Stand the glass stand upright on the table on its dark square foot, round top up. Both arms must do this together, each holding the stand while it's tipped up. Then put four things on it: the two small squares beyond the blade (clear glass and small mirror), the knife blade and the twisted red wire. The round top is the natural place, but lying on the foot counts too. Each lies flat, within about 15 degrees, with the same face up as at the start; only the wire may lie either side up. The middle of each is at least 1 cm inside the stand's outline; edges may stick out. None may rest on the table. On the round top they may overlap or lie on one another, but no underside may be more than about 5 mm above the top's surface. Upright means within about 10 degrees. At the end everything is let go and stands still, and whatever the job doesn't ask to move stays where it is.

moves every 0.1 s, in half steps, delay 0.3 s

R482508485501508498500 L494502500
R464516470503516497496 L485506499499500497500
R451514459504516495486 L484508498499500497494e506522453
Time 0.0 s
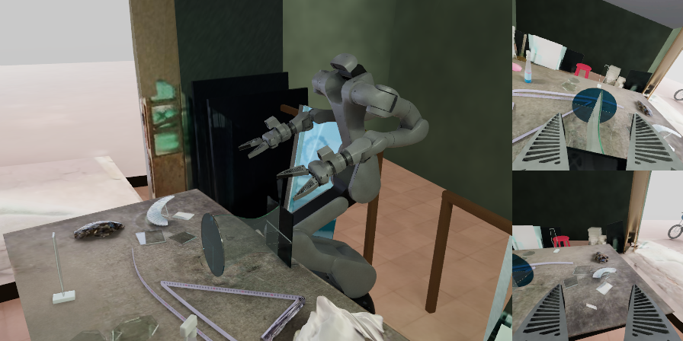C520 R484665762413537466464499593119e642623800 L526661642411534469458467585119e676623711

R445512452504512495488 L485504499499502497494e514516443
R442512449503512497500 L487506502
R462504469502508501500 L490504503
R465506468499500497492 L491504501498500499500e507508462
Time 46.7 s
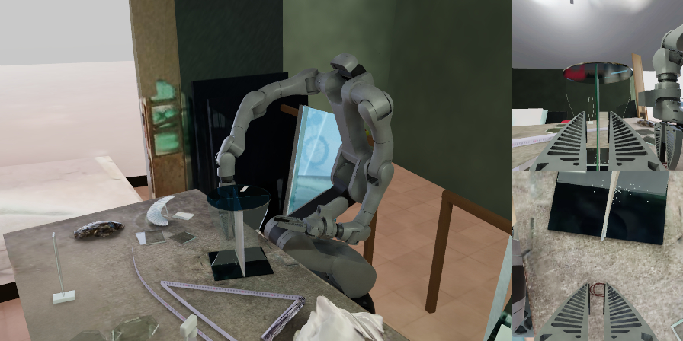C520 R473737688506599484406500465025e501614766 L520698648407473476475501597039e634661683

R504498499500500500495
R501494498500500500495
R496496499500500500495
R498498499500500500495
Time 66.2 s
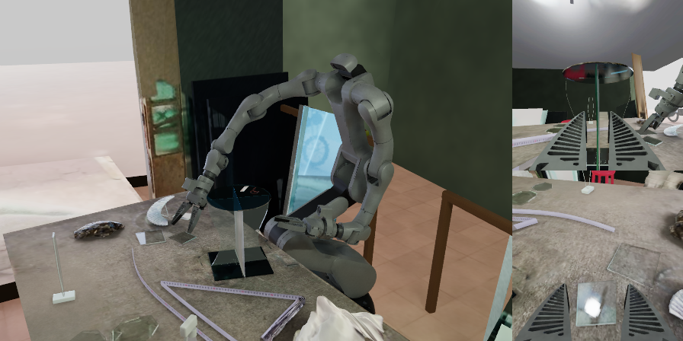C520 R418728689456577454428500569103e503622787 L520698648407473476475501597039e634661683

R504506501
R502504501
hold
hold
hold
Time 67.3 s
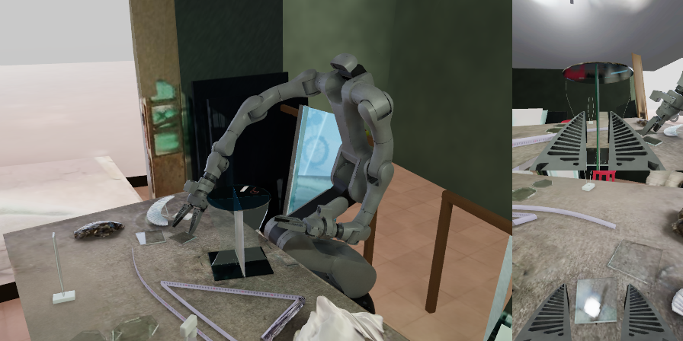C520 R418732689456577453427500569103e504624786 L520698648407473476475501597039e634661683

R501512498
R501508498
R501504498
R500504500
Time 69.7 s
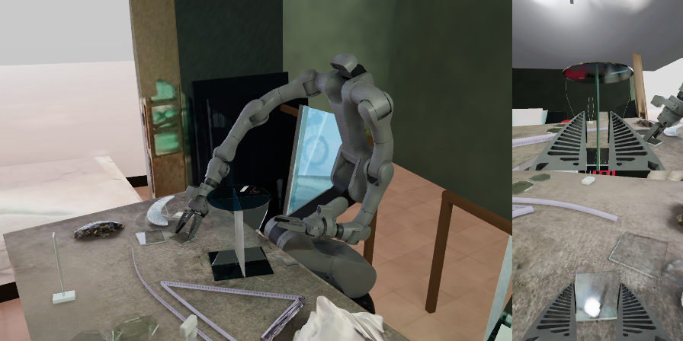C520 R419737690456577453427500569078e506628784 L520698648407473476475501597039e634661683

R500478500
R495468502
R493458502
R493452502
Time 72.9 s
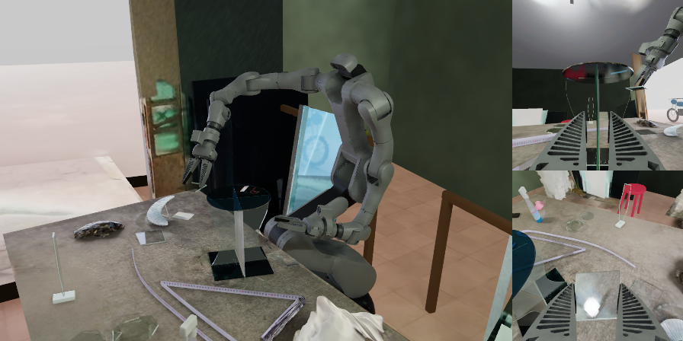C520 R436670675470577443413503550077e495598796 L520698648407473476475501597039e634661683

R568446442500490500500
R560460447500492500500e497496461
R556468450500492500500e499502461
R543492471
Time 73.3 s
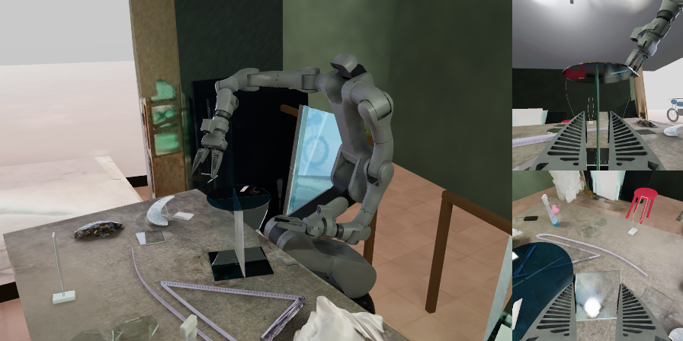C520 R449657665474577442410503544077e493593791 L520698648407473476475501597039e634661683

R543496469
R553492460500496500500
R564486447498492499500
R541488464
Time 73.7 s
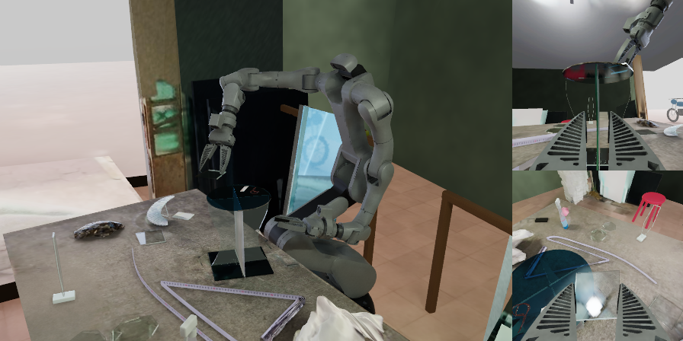C520 R457651657476577441408502540077e493592784 L520698648407473476475501597039e634661683

R539492463498496499500
R548496456500496500500
R562498446500494500500
R540500466e505512470
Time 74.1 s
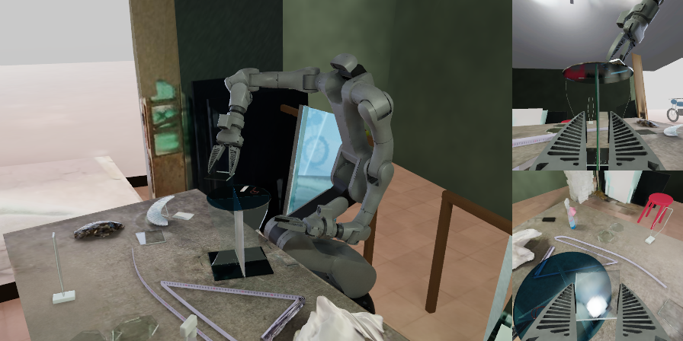C520 R466650650478577440407502537077e493592779 L520698648407473476475501597039e634661683

R539508468498496499500e507520470
R550522461
R560524452500494500500
R541516468
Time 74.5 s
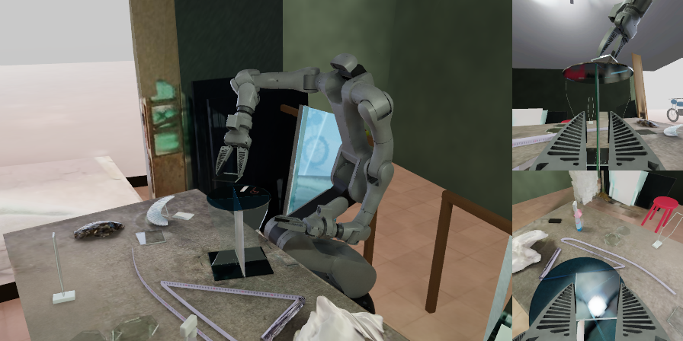C520 R475649642479577439406501534077e494592772 L520698648407473476475501597039e634661683

R536522471
R538528465501498503500
R543530463
R531520473
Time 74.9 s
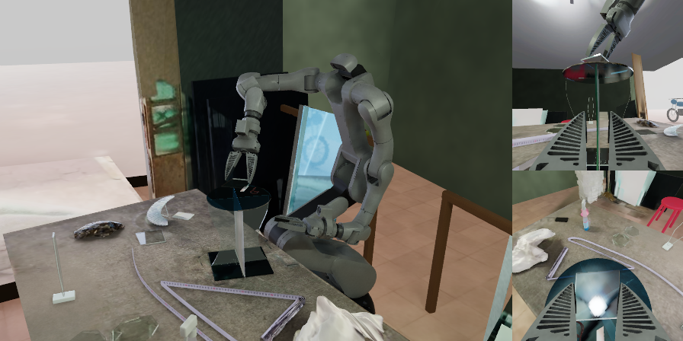C520 R483652635480577439405501532077e495595766 L520698648407473476475501597039e634661683

R519524482
R514528486
R512526490
R510522491
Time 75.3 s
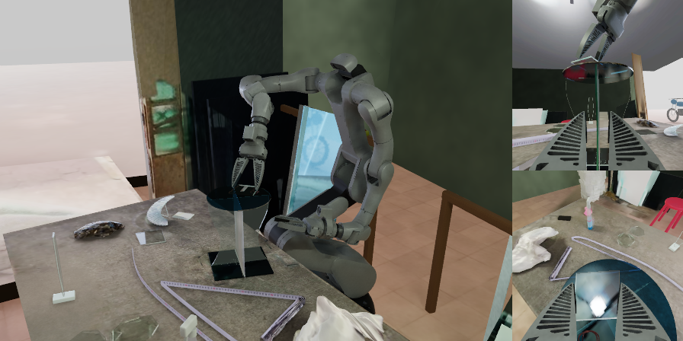C520 R490657629480577439405500530077e497597761 L520698648407473476475501597039e634661683

R507518492
R506512494
R503512497
R498514499
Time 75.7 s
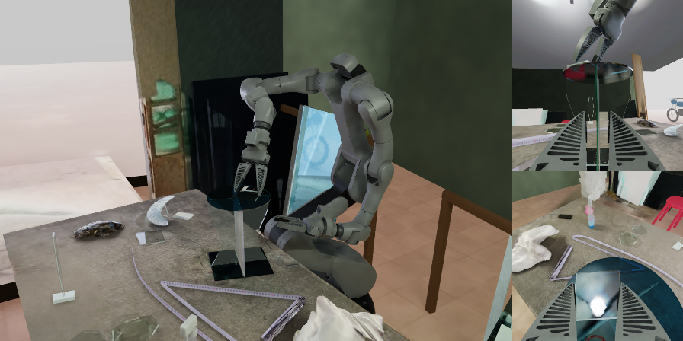C520 R492661628480577439405500530077e499600759 L520698648407473476475501597039e634661683

R500516500
R501514498
R503512499
R501510498
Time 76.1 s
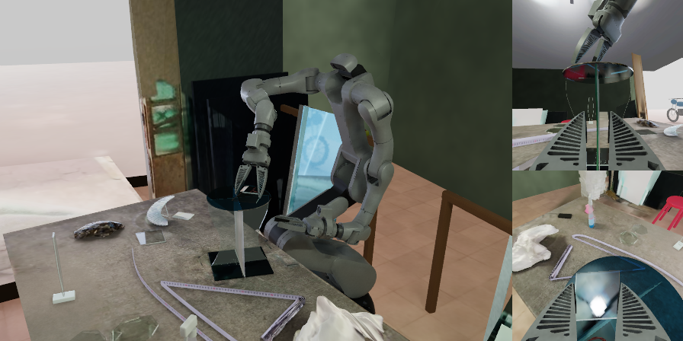C520 R492663627480577439405499531077e499601759 L520698648407473476475501597039e634661683

R501508498
R503506499
R503504499
R501504498
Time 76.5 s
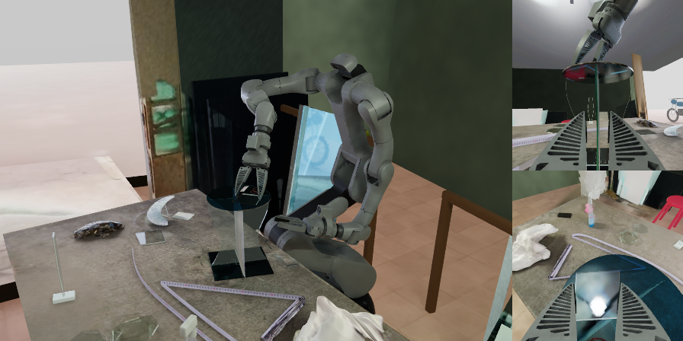C520 R492664627480577439405499531077e499602759 L520698648407473476475501597039e634661683

R501504498
R503504499
hold
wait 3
R500500500500498500517
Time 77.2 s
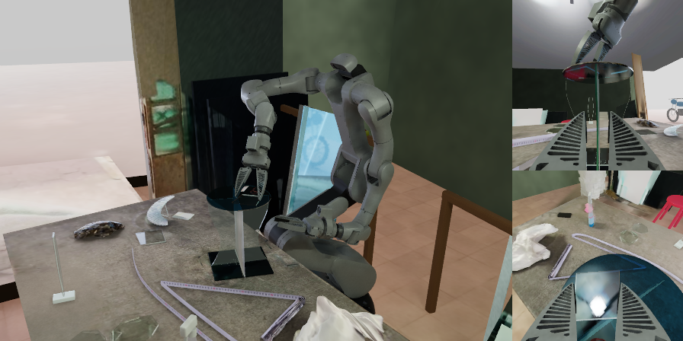C520 R492665627480577439405500531077e499602759 L520698648407473476475501597039e634661683

R500500500500498500517
R497500501500500500511
R497500503
hold
hold
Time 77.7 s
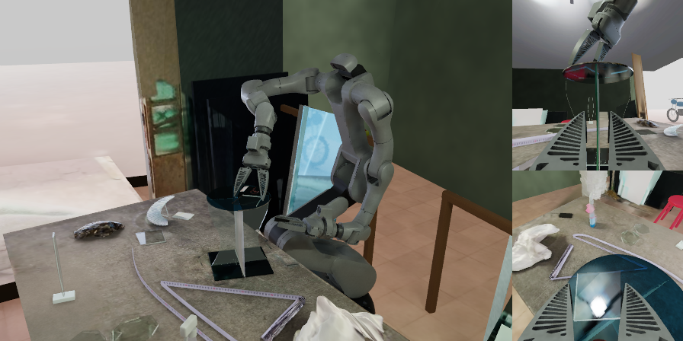C520 R493665627481577439405500530092e499602759 L520698648407473476475501597039e634661683

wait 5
R500488500
R501476498
R496458511
R491450524
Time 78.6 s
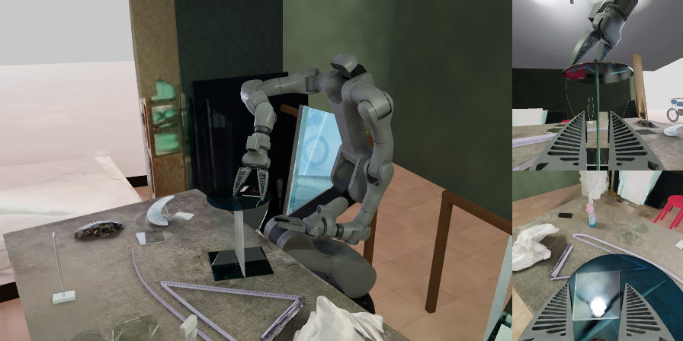C520 R493665627480577439405500530093e499602759 L520698648407473476475501597039e634661683

R480458544
R472470558503500499500
R470474566
R480480542
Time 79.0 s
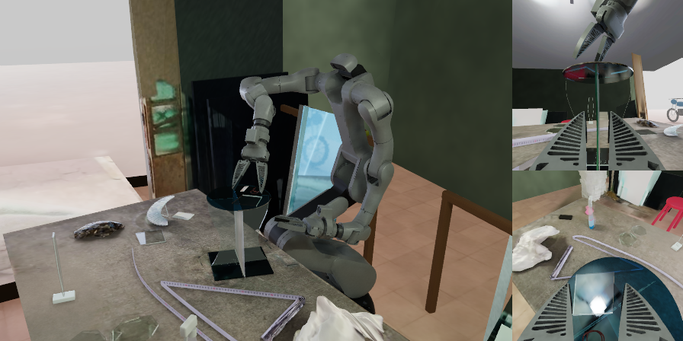C520 R491658631480577439405500530093e497598762 L520698648407473476475501597039e634661683

R482488544501500496500
R479490556
R472488566501502496500
R482494543
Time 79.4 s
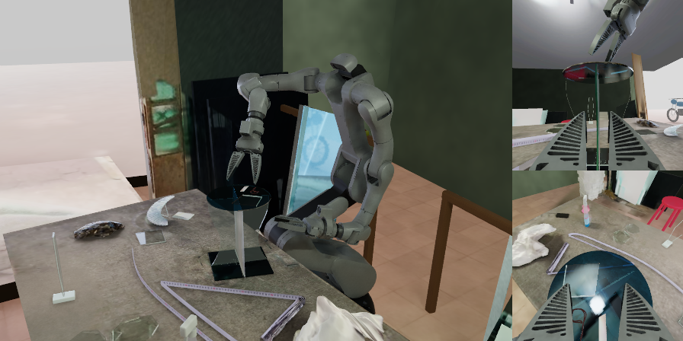C520 R486654641480578440405499530093e494596771 L520698648407473476475501597039e634661683

R482500543
R480504554501500496500
R469508567
R478506543e502514535
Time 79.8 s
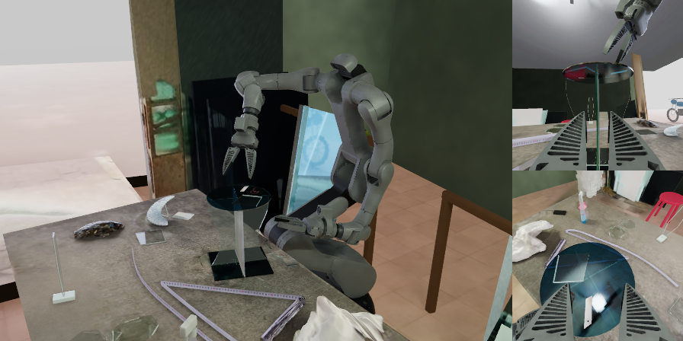C520 R482653652481579441405501531093e493595780 L520698648407473476475501597039e634661683

R479510546501500498507e505518534
R478520556503500497507
R469524567
R480514542
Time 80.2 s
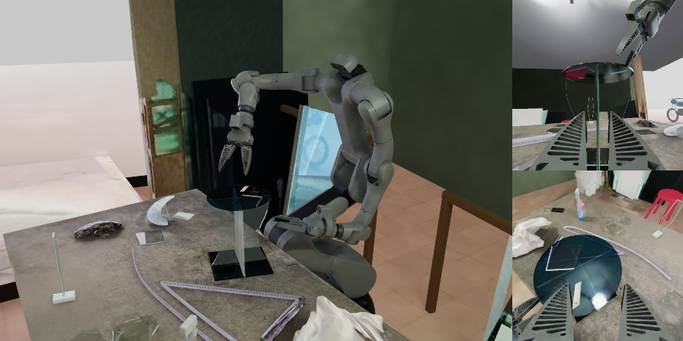C520 R477653662482579441405501531094e493596789 L520698648407473476475501597039e634661683

R480516544
R476520553501502498500
R470528566
R480518542
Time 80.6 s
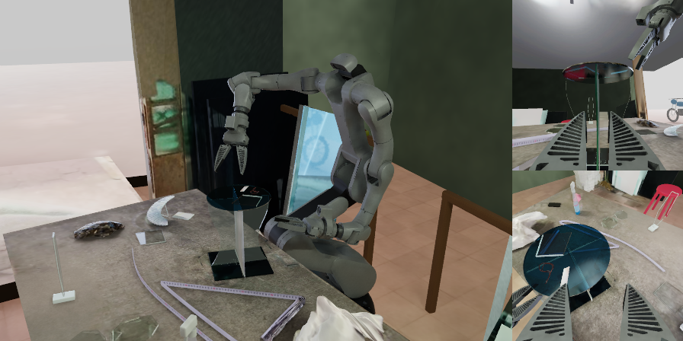C520 R472657672483580443405502531099e495598797 L520698648407473476475501597039e634661683

R480520542503502499505
R475524551503500499505
R469530561503502497500
R481520540
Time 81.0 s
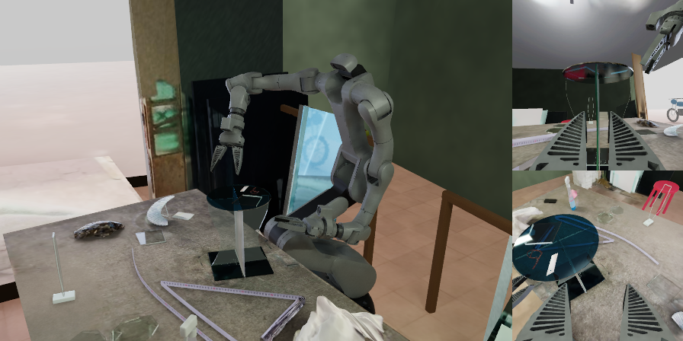C520 R467661682482581444405502532100e497600806 L520698648407473476475501597039e634661683

R481522540
R473528550
R470534559501502498500
R482524538
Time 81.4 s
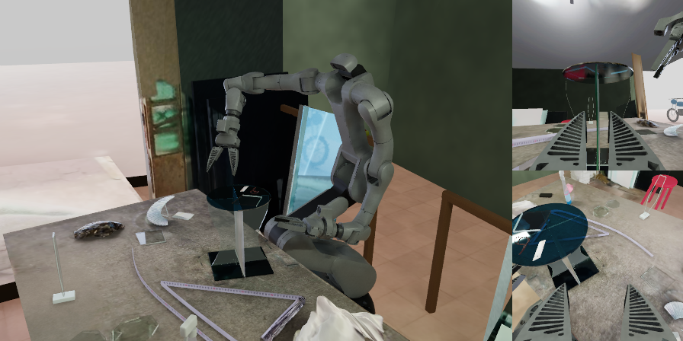C520 R462665692483582445405502533103e500600812 L520698648407473476475501597039e634661683

R483526536501502498505
R475530546501502498505
R469538557
R478524537
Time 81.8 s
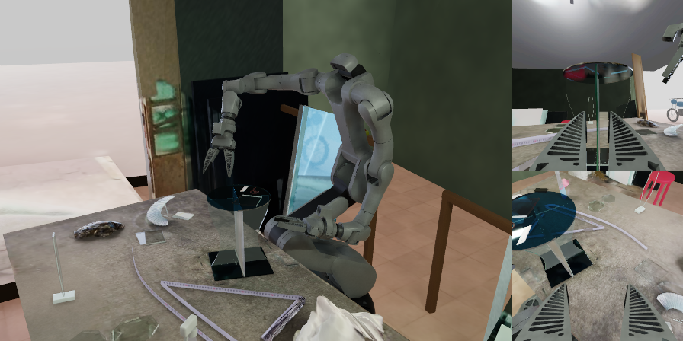C520 R457671701483582446406502533104e503602818 L520698648407473476475501597039e634661683

R481526536501504498500
R473532544
R468540554503502499500
R479526535
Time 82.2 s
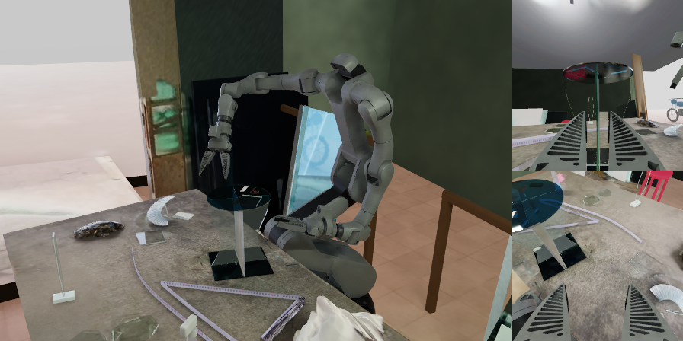C520 R452676710482583447406502534106e506602823 L520698648407473476475501597039e634661683

R479526533501502498505
R472534541501502498505
R466542553503504499500
R479526533
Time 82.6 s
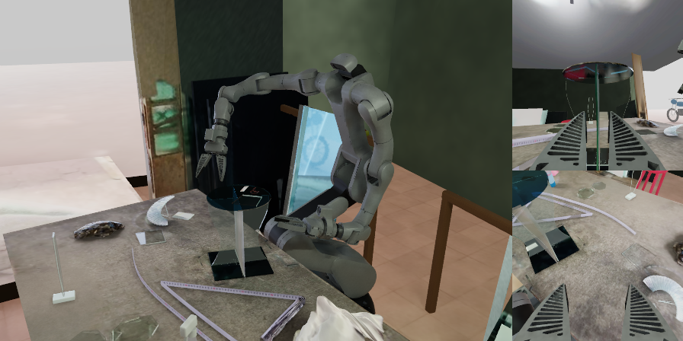C520 R447682719482584448406502535107e509603826 L520698648407473476475501597039e634661683

R480528531
R472538541500502500500e512520507
R466546552e514524507
R486536533
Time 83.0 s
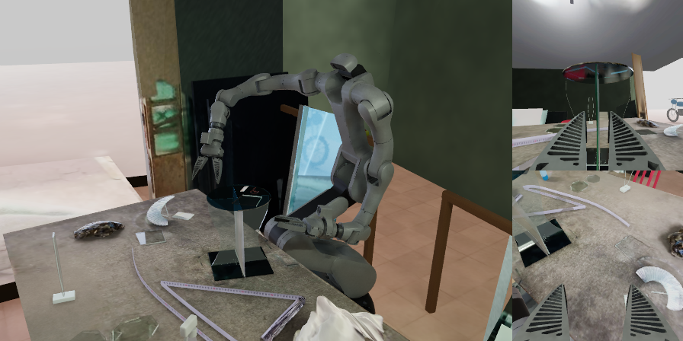C520 R442689727482585450407501537110e511605828 L520698648407473476475501597039e634661683

R482534532501502498500
R472538537501504498500
R468548546
R482532527
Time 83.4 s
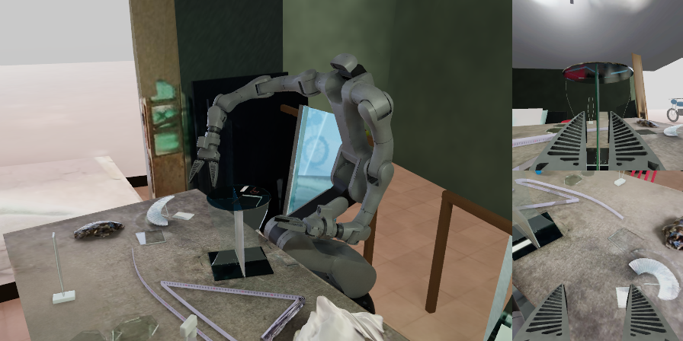C520 R436696735481585451408501538110e513608829 L520698648407473476475501597039e634661683

R480534525502502501500
R472544530
R469554538503502499500
R481534523
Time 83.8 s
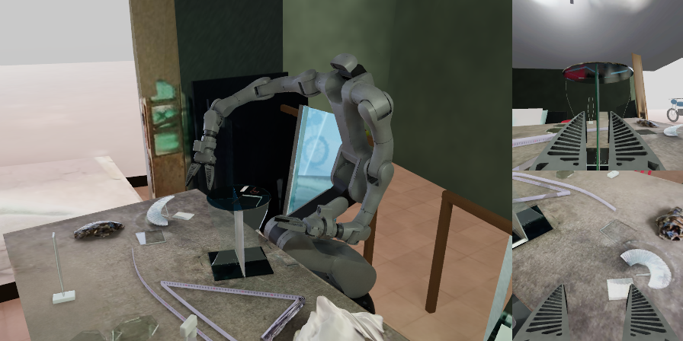C520 R430703743480585452408501540110e513610829 L520698648407473476475501597039e634661683

R481536517
R473550522500502500500
R471558526
R484540515500502500500
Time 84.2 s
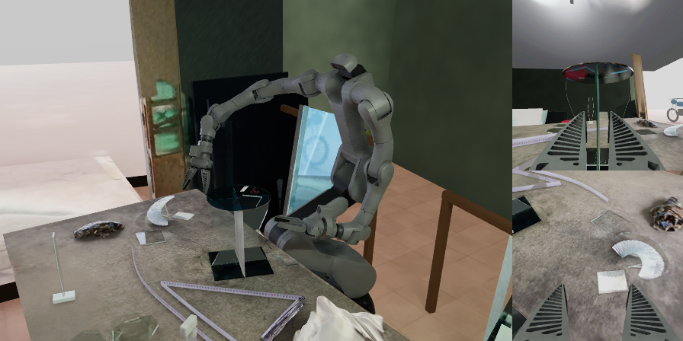C520 R425711749479586454409500542110e512613826 L520698648407473476475501597039e634661683

R487534506
R487534502e498530471
R490534498e498530471
R501536498
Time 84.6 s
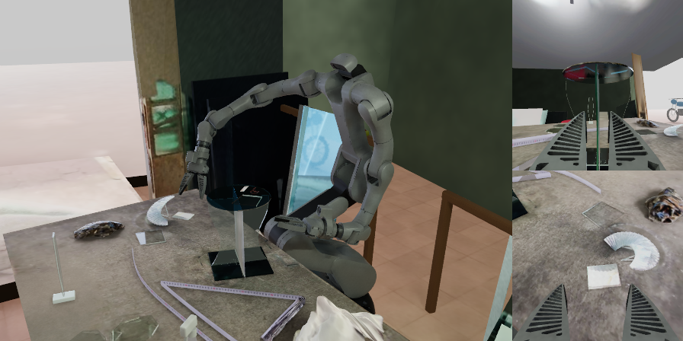C520 R419719754478586454410500544110e511617822 L520698648407473476475501597039e634661683

R499526497
R496518499501500498500
R497516497
R497512497
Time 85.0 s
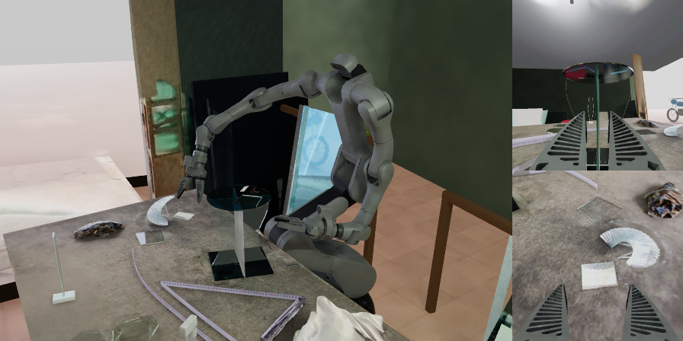C520 R417725754478586455410500544110e511621818 L520698648407473476475501597039e634661683

R497510497
R499512497
R501514498
R501510498
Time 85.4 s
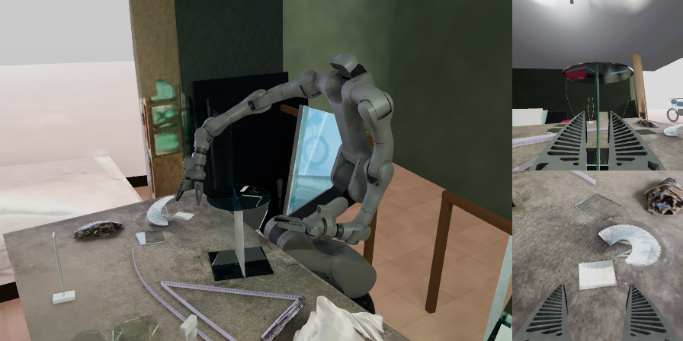C520 R415727755478587455410500544110e510622815 L520698648407473476475501597039e634661683

R503506497
R503502497
R503502497
R503502497
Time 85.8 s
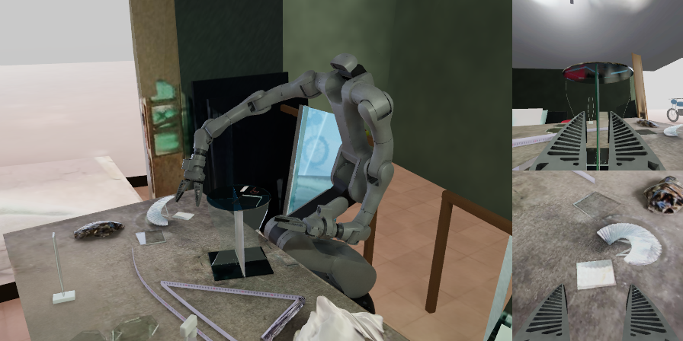C520 R415729755478587455410500544110e510623813 L520698648407473476475501597039e634661683

R503502497
hold
hold
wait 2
R496510492
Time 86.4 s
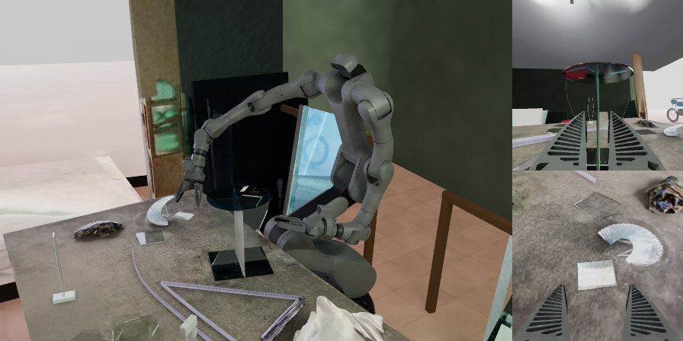C520 R415729754478587455410500544110e510624812 L520698648407473476475501597039e634661683

R493520485
R489532471
R484538462
R491530471
R500520483
R501512496
